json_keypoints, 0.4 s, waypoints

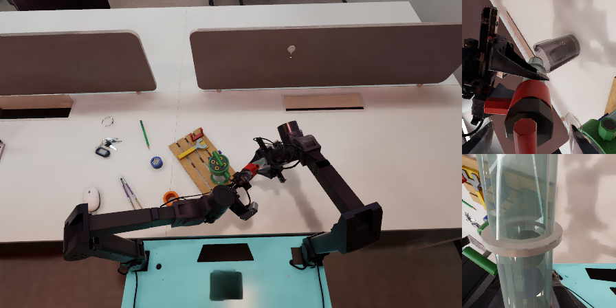R 274 -110 165, 7 67 -74, -71 -49 -51, 35. L 211 -65 204, 70 -56 -45, -14 51 -85, 65. Camera -112 -27 968, 48 0 -88, -3 -100 -1
{"right": {"points": [264.8, -190.2, 253.6, 293.2, -96.7, 178.7, 254.3, -123.5, 150.6]}, "left": {"points": [127.7, 2.1, 257.2, 205.5, -43.6, 167.3, 217.3, -86.8, 239.9]}}

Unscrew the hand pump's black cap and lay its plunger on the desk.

{"right": {"points": [264.7, -190.3, 253.3, 280.7, -105.2, 169.6, 266.6, -115.0, 159.3]}, "left": {"points": [137.5, -5.7, 251.2, 214.9, -52.3, 161.2, 225.9, -96.0, 234.5]}}
